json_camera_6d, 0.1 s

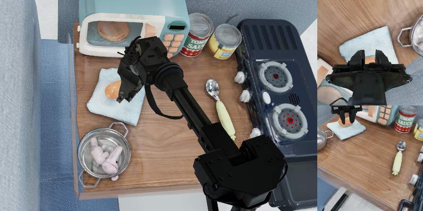R -54 -28 780, -23 41 88, -56 68 -47, 19. Camera 740, 23 -43 -87
{"arm": {"position": [-0.054, -0.028, 0.780], "rotation": [0.792, 0.606, -0.073, -0.564, 0.681, -0.468], "gripper": 0.019}}

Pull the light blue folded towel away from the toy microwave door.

{"arm": {"position": [-0.052, -0.028, 0.781], "rotation": [0.787, 0.613, -0.072, -0.569, 0.675, -0.469], "gripper": 0.018}}
